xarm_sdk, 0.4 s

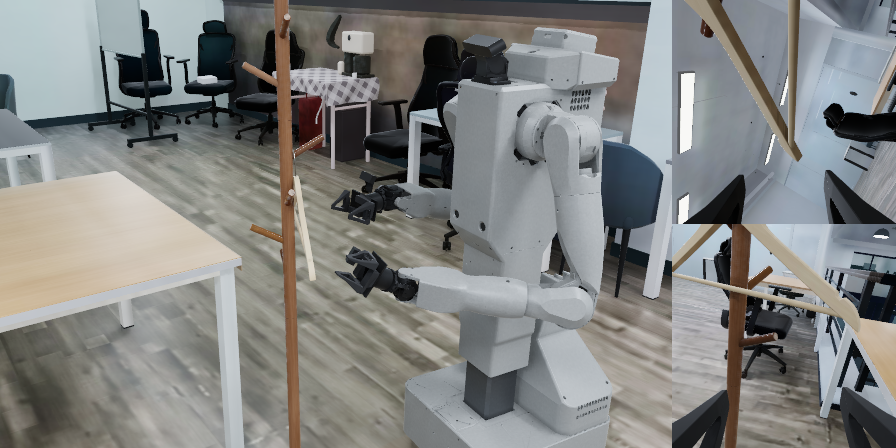R 447 -188 925, 96 29 3, 28 -95 14, 69. L 592 99 891, 88 9 47, 48 -18 -86, 48. Base. Head -14 28. Camera 1300 1423 1549, -43 -83 -34, -89 46 0
right.set_servo_cartesian([447.1, -187.7, 924.6, 77.4, -81.8, 119.2])
right.set_gripper_position(651)
left.set_servo_cartesian([592.2, 98.8, 891.4, -61.3, -11.8, -90.2])
left.set_gripper_position(450)
base.move(0.0, 0.0, 0.0)
head.move(-14.3, 28.2)

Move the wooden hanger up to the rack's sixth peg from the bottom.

right.set_servo_cartesian([440.2, -195.1, 923.0, 29.9, -89.4, 168.6])
right.set_gripper_position(673)
left.set_servo_cartesian([592.2, 40.5, 903.9, -60.6, -11.8, -90.1])
base.move(-0.3, -0.2, 0.0)
head.move(-14.3, 28.1)
